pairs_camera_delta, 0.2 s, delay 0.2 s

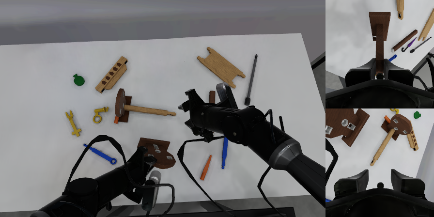R 68 16 605, -40 -4 92, -39 -90 -21, 43. L -34 154 599, 53 -12 84, 33 -88 -34, 13. Camera 774, 0 -31 -95

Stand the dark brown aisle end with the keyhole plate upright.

R: position x=+86 y=-46 z=+45 rotation rx=+24.6 ry=+14.9 rz=-25.0 grip=+33 | L: position x=+20 y=+5 z=+19 rotation rx=-24.2 ry=+14.1 rz=-23.5 grip=-13
